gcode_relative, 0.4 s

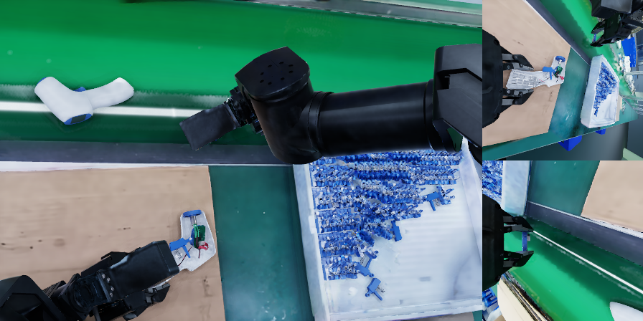R 529 -145 46, 28 -31 -91, 90 42 13, 43. L 259 47 23, 24 -67 -70, -94 -34 1, 42. Camera 163 196 856, 30 -33 -89, -10 -94 32

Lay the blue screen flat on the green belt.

T1 G91 G1 X41.3 Y-19.2 Z-30.9 A-9.7 B2.7 C11.6 S0.0
T2 G91 G1 X0.0 Y0.0 Z0.0 A0.0 B0.0 C0.0 S0.0
